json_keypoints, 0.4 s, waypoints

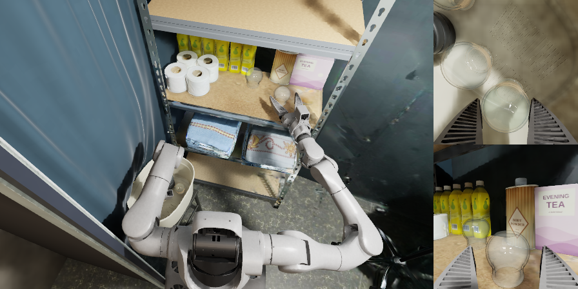R 688 -266 681, 97 24 -3, 24 -97 -1, 112. L 348 399 74, 4 30 -95, -93 -33 -14, 86. Camera -182 -8 1538, 56 3 -83, 6 -100 1
{"right": {"points": [571.7, -294.7, 684.3, 672.0, -201.5, 681.3, 704.1, -329.5, 679.8]}, "left": {"points": [342.7, 363.2, 188.3, 298.5, 381.5, 66.3, 397.1, 415.9, 81.3]}}

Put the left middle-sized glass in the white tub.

{"right": {"points": [579.9, -293.3, 682.8, 680.1, -199.7, 678.9, 712.3, -328.8, 678.5]}, "left": {"points": [343.3, 366.9, 183.5, 301.2, 386.1, 61.9, 395.0, 419.0, 76.1]}}
